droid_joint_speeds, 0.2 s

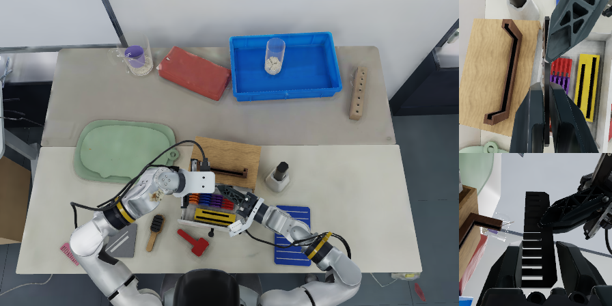R joints -39 -69 44 -25 -37 -11 -6, 294 -16 197, 51 86 -1, -22 14 97, 27. L joints -102 63 -74 -7 -62 39 -48, 298 15 206, 16 -61 -77, -98 1 -21, 4. Camera 56 -44 1085, 35 1 -94, 1 -100 -1

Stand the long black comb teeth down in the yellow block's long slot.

[0.23, -0.39, -0.11, -0.10, 0.09, -0.12, -0.29, 0.52, 0.00, -0.01, -0.01, 0.01, 0.04, 0.00, -0.07, 1.00]
